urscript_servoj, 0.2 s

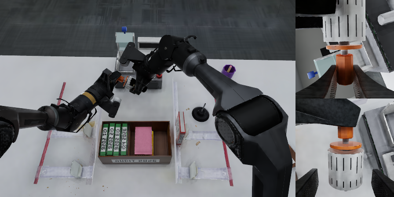R joints 26 125 -103 26 57 -58, 432 -4 139, 13 40 -91, 95 -31 0, 65. L joints -23 113 -48 11 -47 94, 453 68 135, 83 -49 -25, -9 34 -94, 19. Camera 13 -38 692, 54 0 -84, 0 -100 0
servoj([0.4471, 2.1812, -1.8021, 0.4520, 0.9924, -1.0190]) # right
rq_move(89) # right
servoj([-0.3939, 1.9661, -0.8425, 0.1841, -0.8260, 1.6334]) # left
rq_move(206) # left

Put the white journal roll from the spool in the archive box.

servoj([0.4595, 2.2035, -1.8044, 0.4693, 0.9468, -1.0318]) # right
rq_move(87) # right
rq_move(242) # left
